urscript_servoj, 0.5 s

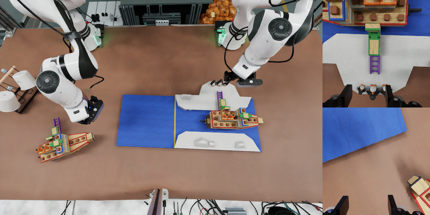R joints 26 20 -9 -107 4 126 -52, 597 -327 173, 0 -1 -100, 93 -37 0, 62. L joints 1 -10 -20 -138 -4 127 -15, 443 380 222, -1 0 -100, -2 -100 0, 53. Camera 826 30 936, -33 -2 -94, 0 100 -2
servoj([0.4598, 0.3423, -0.1514, -1.8687, 0.0629, 2.1976, -0.9062]) # right
rq_move(78) # right
servoj([0.0247, -0.1729, -0.3472, -2.4003, -0.0637, 2.2222, -0.2595]) # left
rq_move(104) # left

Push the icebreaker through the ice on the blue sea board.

halt
